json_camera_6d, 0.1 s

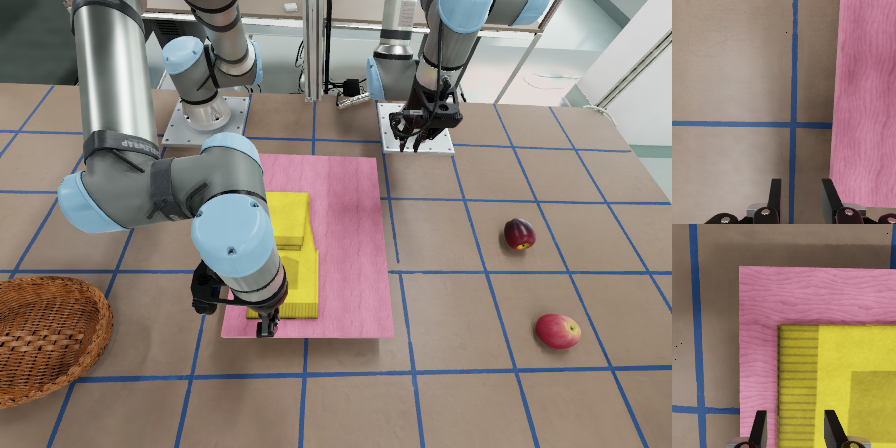R -121 162 551, -6 49 87, -4 -87 49, 40. L 179 -191 685, -6 49 87, -100 0 -7, 28. Camera 706, 6 -50 -87
{"right": {"position": [-0.121, 0.162, 0.551], "rotation": [-0.997, 0.008, -0.073, -0.043, -0.871, 0.490], "gripper": 0.040}, "left": {"position": [0.179, -0.191, 0.685], "rotation": [0.037, 0.870, -0.491, -0.998, 0.005, -0.067], "gripper": 0.028}}

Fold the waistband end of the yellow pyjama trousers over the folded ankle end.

{"right": {"position": [-0.125, 0.175, 0.564], "rotation": [-0.997, 0.008, -0.072, -0.043, -0.871, 0.489], "gripper": 0.039}, "left": {"position": [0.179, -0.191, 0.685], "rotation": [0.037, 0.870, -0.492, -0.998, 0.005, -0.066], "gripper": 0.028}}
